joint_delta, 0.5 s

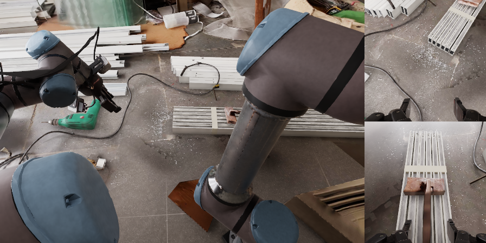R joints 18 -77 114 -106 -66 -311, 357 -588 104, 29 41 -87, 82 -57 0, 56. L joints -102 -114 -85 -67 68 -100, 599 -101 199, -2 -38 -93, -100 3 1, 67. Camera 5 0 819, 51 -33 -79, -55 -84 0

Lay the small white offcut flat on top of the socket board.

R494469467567498494499 L500500500500500500499
